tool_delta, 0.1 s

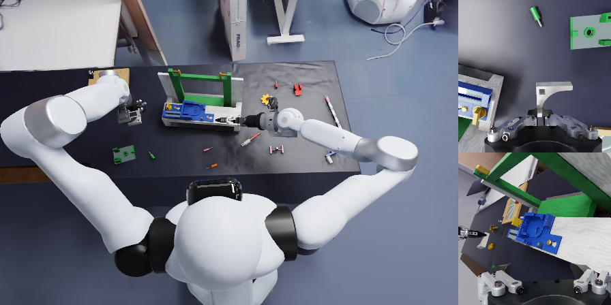R -42 1025 506, -85 47 24, 52 80 30, 89. L -395 1015 540, -7 97 24, -98 -1 -22, 7. Camera 1167, -1 94 34, 100 1 0

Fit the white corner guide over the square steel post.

R492505490501500508501 L500470494501499503493
